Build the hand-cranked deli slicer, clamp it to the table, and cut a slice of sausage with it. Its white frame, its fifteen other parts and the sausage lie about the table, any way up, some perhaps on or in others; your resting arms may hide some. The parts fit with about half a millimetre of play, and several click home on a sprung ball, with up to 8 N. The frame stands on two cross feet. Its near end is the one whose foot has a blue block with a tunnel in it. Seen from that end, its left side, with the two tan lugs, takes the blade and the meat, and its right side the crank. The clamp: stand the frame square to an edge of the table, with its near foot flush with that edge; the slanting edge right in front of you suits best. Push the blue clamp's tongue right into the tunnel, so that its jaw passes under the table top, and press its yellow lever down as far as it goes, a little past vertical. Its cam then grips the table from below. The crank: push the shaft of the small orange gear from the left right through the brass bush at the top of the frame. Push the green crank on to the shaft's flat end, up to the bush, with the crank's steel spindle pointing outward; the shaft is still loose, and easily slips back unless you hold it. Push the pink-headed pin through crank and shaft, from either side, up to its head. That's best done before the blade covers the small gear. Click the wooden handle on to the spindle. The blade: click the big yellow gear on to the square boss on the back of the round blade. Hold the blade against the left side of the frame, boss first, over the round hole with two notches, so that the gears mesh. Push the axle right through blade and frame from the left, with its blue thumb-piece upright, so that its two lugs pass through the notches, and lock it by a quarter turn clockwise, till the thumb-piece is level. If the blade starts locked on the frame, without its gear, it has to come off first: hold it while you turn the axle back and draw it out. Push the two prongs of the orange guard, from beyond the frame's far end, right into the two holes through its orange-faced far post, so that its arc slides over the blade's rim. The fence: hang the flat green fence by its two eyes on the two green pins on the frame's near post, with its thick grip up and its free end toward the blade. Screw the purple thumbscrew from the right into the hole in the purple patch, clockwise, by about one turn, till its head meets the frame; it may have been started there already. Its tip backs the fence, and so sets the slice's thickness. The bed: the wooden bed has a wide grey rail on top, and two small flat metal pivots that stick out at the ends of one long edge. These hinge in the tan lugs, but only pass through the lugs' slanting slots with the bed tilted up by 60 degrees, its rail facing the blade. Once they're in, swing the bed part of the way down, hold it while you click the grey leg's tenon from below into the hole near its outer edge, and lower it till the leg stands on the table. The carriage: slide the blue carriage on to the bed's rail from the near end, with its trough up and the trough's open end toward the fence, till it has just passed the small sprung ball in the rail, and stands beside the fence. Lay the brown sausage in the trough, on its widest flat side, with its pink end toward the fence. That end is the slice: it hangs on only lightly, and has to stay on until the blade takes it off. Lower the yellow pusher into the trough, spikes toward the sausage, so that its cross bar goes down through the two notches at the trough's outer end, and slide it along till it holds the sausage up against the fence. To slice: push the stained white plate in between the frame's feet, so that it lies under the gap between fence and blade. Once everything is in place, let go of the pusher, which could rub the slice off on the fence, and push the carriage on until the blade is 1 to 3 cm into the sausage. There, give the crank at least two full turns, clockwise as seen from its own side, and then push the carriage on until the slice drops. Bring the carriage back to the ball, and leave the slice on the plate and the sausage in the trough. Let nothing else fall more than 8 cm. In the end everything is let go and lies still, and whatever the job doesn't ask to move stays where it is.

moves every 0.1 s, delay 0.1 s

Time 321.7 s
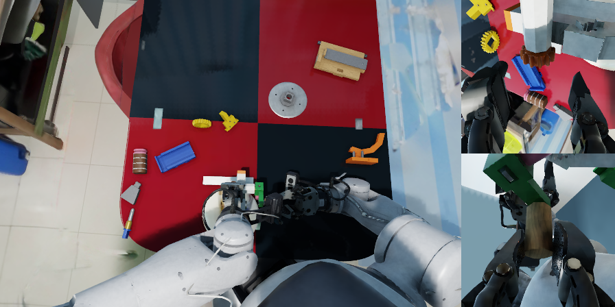C577 R530700260403476491494556417026e638671221 L502698268500587549497549413055e443600207

R500507497520500499490
R501508497519500500490
R501509498519499500490
R501511499519499499490e501501510
R501511499519500499490e502500510
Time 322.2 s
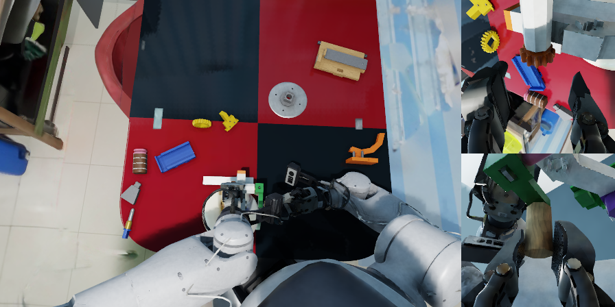C577 R530705259403482483495582443026e637673223 L502698268500587549497549413055e443600207

R501513500519500499490
R500513501519500499490
R500514504519500499490
R501513505519500499490
R501513507519500499490
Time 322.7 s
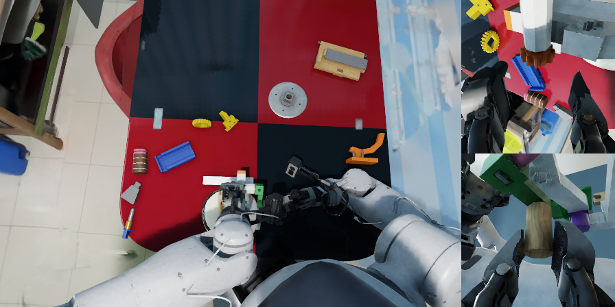C577 R530711260403490478496597476026e637674226 L502698268500587549497549413055e443600207

R501513509520500499490
R501512511518500499490e498503508
R501509510515500499490e499502507
R501507508512500499490
R501504508506500500490
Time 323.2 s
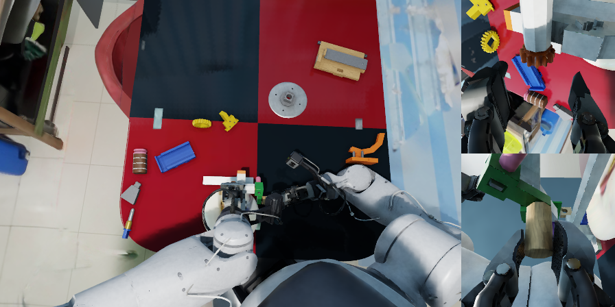C577 R530716264403498475497600506026e635676228 L502698268500587549497549413055e443600207

R501503508
R501503508
R501503507
R501502506
R501502505
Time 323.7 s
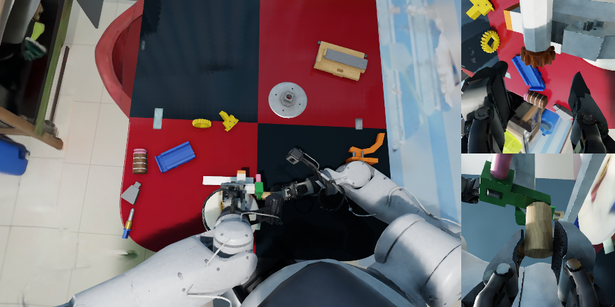C577 R531717267403498475497600507026e634677230 L502698268500587549497549413055e443600207

R501501503
hold
hold
hold
R500500500501500500516
R500500500501500500516
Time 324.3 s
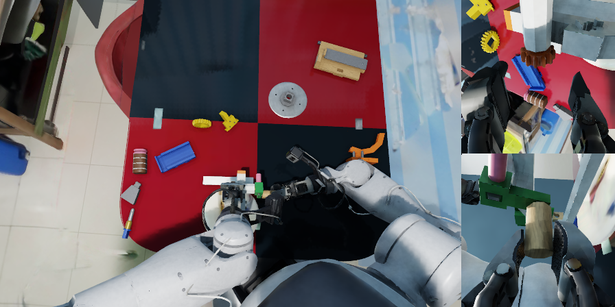C577 R531717268403498475497600507027e634677231 L502698268500587549497549413055e443600207

R500500501500500500514
hold
hold
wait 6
R511499499
R520498499
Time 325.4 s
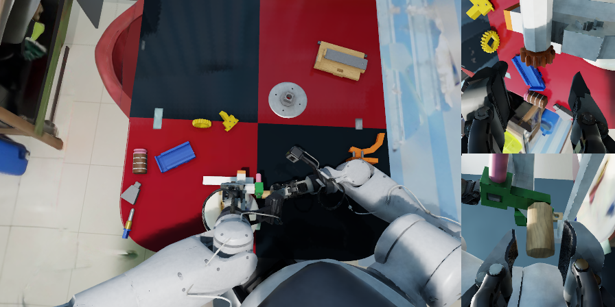C577 R531717268403498475496600507041e634677231 L502698268500587549497549413055e443600207

R522500499
R513501499
R513490499
R517478500
R512485499e514481501
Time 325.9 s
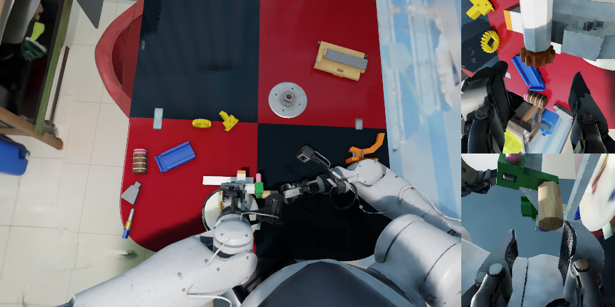C577 R539714268403498476496600507041e638672230 L502698268500587549497549413055e443600207

R505496498e508490503
R501500497
hold
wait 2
R500501509503498496500 L487501508502496496508
R500502521507496491500 L475501517503492492508
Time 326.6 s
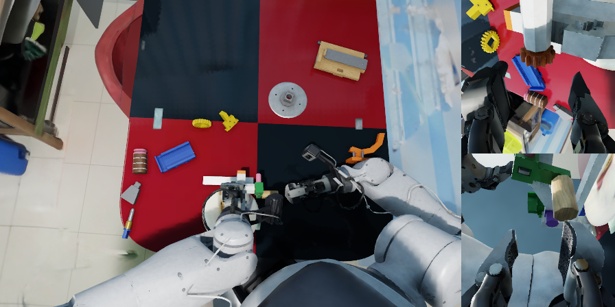C577 R541712268403501474499600508041e642668233 L501698269502587550499550413057e441601205

R500499525508496491500 L471503518502490492505
R499499528509495491500 L474505520503489490500
R500501533511494488500 L475508523504488488500
R500499525508496492500 L482507514502492492500e486519489
R500499524507496492505 L487508512502493493506e489520491
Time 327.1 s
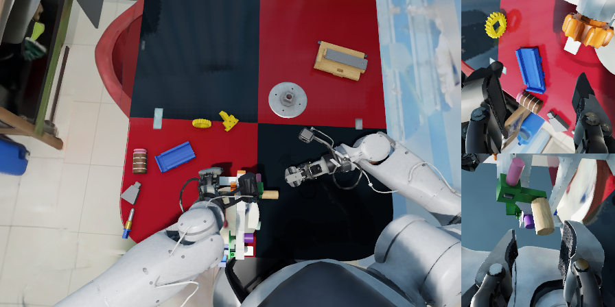C577 R541712281408522468515596523041e642665245 L488700278506583555522553418062e433608199

R500502530509494489505 L490509517504491489506
R500500538512493487500 L486512522504489487506
R500500538512493487500 L486514522504488486500
R500501537511493487500 L487515524505487485500
R500501537511493486500e491477543 L489517523504488486500
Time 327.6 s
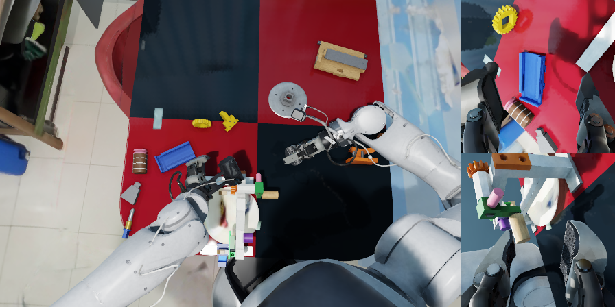C577 R542714296418544464530587539045e640661260 L483704288513577563545552427070e430618196

R500500538511493486505e489475543 L490519524504488486500
R501500539512493486505 L492520525504487486500e502536499
R501500539512493487500 L495523525503487486505e506539502
R499498539512493487500 L498524526503487485505
R497497540511494488500 L498525527503487486506
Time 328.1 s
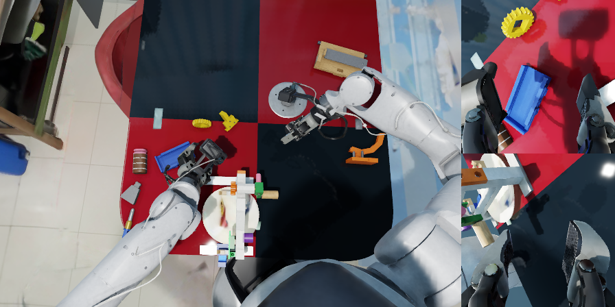C577 R543716313438570465544568559050e634654277 L479714300516568572572542444073e431634196

R494495540511494489500e473503524 L498526527503488486500
R493495524506497495500e485495517 L500516516502493491500
R496495525507497494505 L499514513502492492500
R501500532510495488505 L499515519503488489500
R495498537510494488500 L499518518503486487500
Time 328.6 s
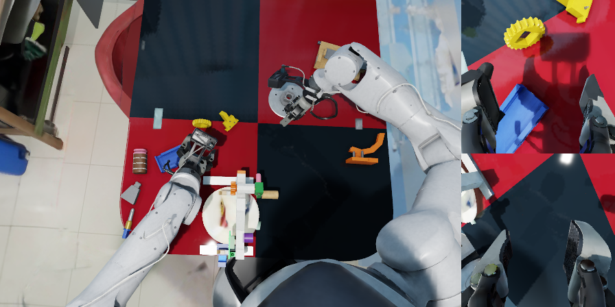C577 R544717329456586473549548572053e623655287 L478723311515561578588528461077e437647199

R492497536510493489500e468496522 L499514516504486487500
R493497536510493489500e471485523 L498512514504486487506
R497497538511493488500 L498511513503486487506
R497496524507497493500 L499507507501492493500
R495497519505497494505 L500505506502493494500e511515498
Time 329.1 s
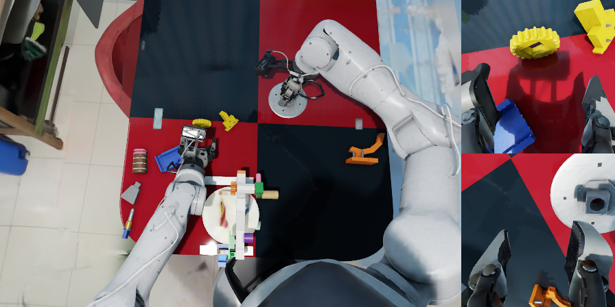C577 R543717347479597486548523585054e608652296 L477729319508553584598509485083e446660199

R499500522506496492505e481489511 L498505508503490492500e514517498
R497499522507496492500 L500508506502491492500
R497498514504498496500 L501504504501495496500
R497498510503498497500 L500501502
R499499511503498496500
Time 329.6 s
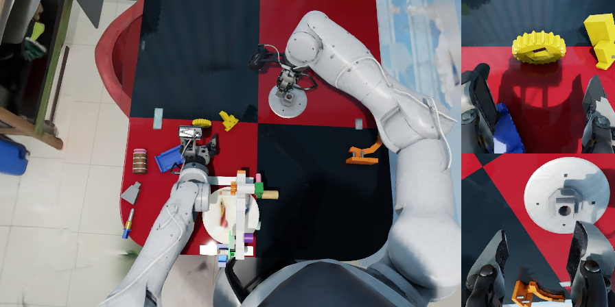C577 R544717355491599493546510588059e601649300 L476731321503550587600501496083e450665199

R498499511503497496500
R498499510503498497500
R498499507502499498500
R498499506502499498500
R498500506502498497500
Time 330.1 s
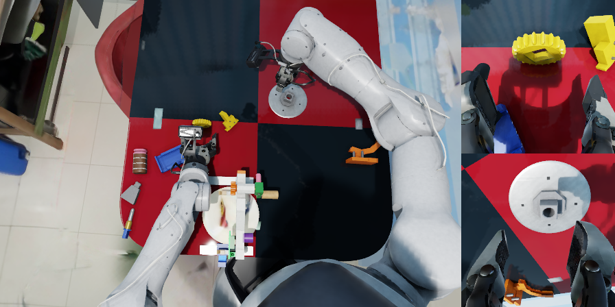C577 R544717359496600498544504590059e597648301 L476731321503550587600500496083e450665199

R498500506502498498500
R498499506502499498500
R499499504
R498499501
hold
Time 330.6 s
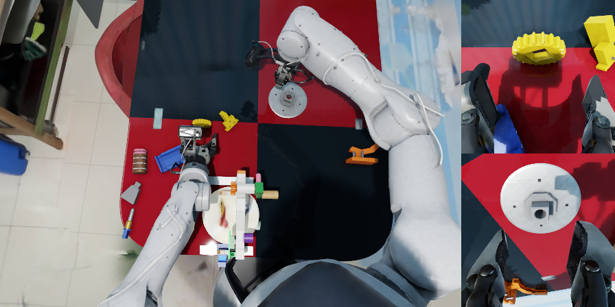C577 R543717361499600500542500591059e595648302 L476731321503550587600500496083e450665200

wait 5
L500506509
L500510517500500499500
L500511517
L499509514
L500506508
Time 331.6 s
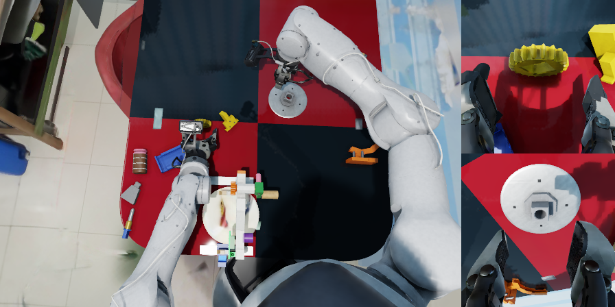C577 R543717361499600500542500591059e595648302 L476735328504549587600500496083e457665204

L500504507
L500504507
L500504507
L501504506
L500504506
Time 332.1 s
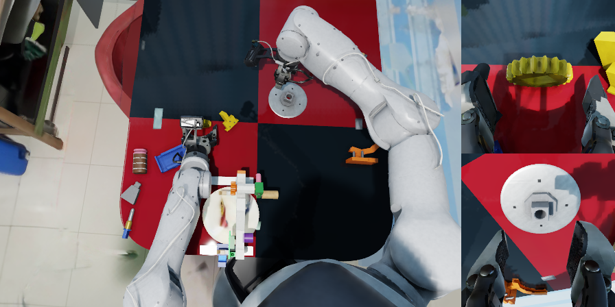C577 R543717361499600500542500591059e595648302 L476737331504549587600500496083e463665208

L500504506
L500503505
L501501502
hold
hold
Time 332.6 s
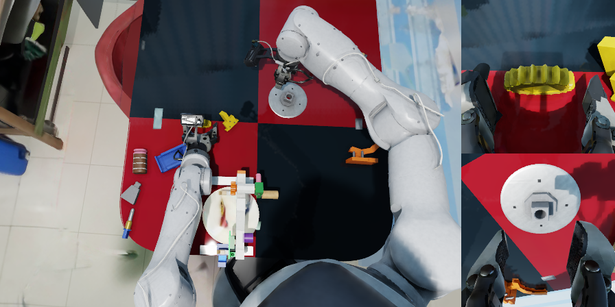C577 R543717361499600500542500591059e595648302 L477738333504549587600500496083e468665210

hold
L499501500500500500460
L499501500500500500460
L500500500500500500460
L501500500500500499460
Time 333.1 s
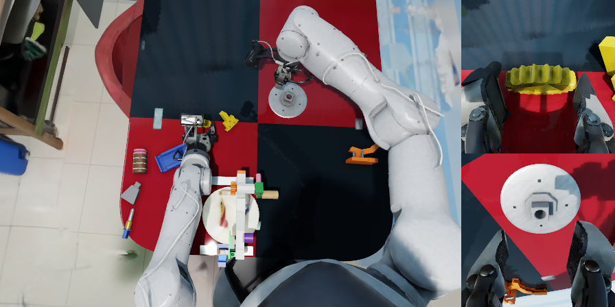C577 R543717361499600500542500591059e595648302 L476738333503549587600500496064e468665210

L501500500500500499460
L500500500500500500460
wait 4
R507513497500499500494
R514525494500499500494
R522534490
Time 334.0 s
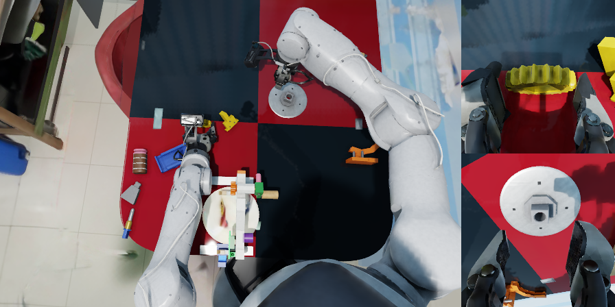C577 R544720361498600501541500591056e596649301 L476738333504549587600499496064e468665210

R516523493
R514522493499499499500
R511523494
R514525493
R511520495
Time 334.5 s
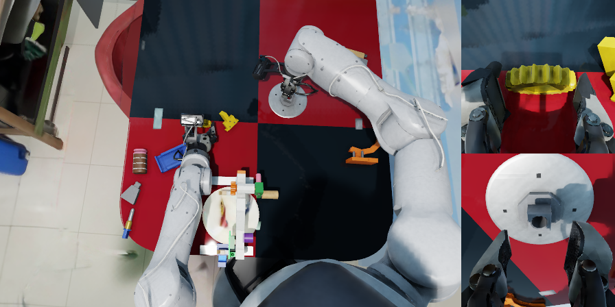C577 R551733358499600500540500592053e601652299 L476738333504549587600499496064e468665210

R508513496
R506511498
R503511499
R502511499
R500510498
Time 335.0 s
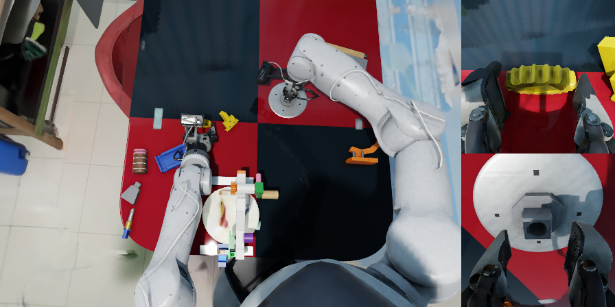C577 R553738357499600500540500592053e601654298 L476738333504549587600499496064e468665210

R501508498
R501508498
R501508499
R501508499
R501506498
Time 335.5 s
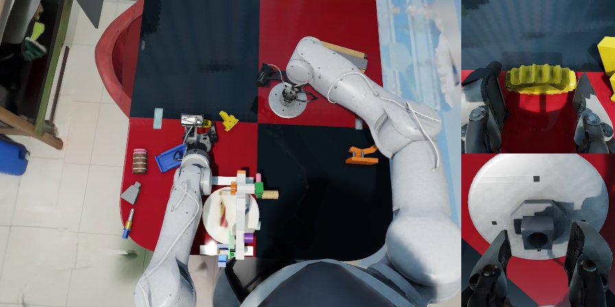C577 R553741357499600500540500592053e600655298 L476738333504549587600499496064e468665210

R501503498
R500502499
hold
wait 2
R501501499500499500460
R501501499500499500460
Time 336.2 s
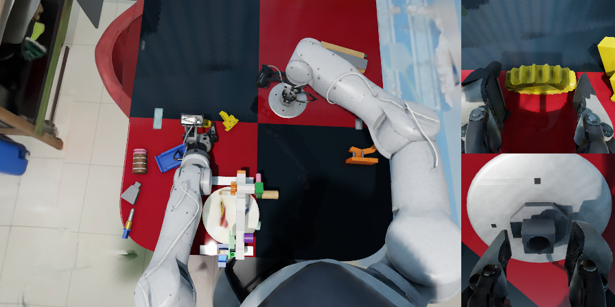C577 R553742357499600500540501592041e600655298 L476738333504549587600499496064e468665210

R501500499500500500460
R501500500500500500472
R501500500500500500472
R501500500500500500472
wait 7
L498485498500499499490
L497471496500497497490
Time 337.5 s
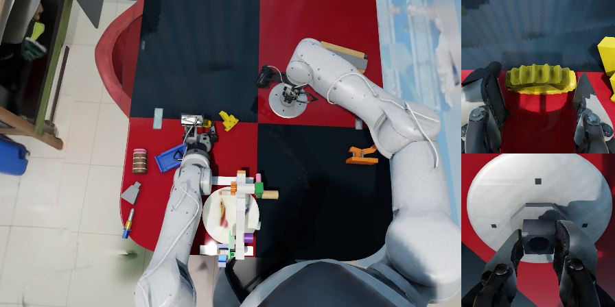C577 R553742357499600500539500592029e600655298 L476737332503550587600499497064e465665209

L496463496501497496490
L492474490501493491490
L485485484500489487490
L482495480499487486490
L483497480499487485490
